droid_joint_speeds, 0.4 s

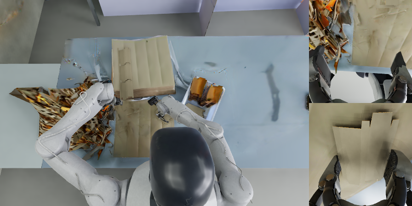R joints -20 -90 0 -44 -19 10 66, 465 4 13, 6 5 -100, 64 -76 0, 76. L joints -10 -33 9 -92 -10 40 -72, 456 314 237, 9 2 -100, 12 -99 -1, 100. Camera 72 52 1338, 34 1 -94, 0 -100 -1

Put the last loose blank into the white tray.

[0.10, 0.13, 0.03, -0.29, 0.03, 0.12, 0.14, 0.43, 0.00, 0.00, 0.00, 0.00, 0.00, 0.00, 0.00, 0.17]
